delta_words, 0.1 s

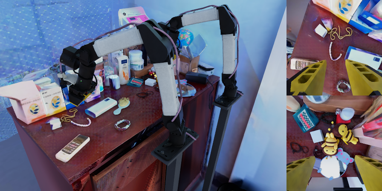R 134 433 1142, -17 97 15, 68 0 73, 94. L -265 448 733, -35 93 11, 32 0 95, 44. Camera 564, 0 50 87, 100 0 0

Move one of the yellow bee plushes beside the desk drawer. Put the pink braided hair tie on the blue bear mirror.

R left 9 down 18 near 7 cw 1 tipright 1 L left 16 down 21 near 12 ccw 4 tipleft 1 close 8
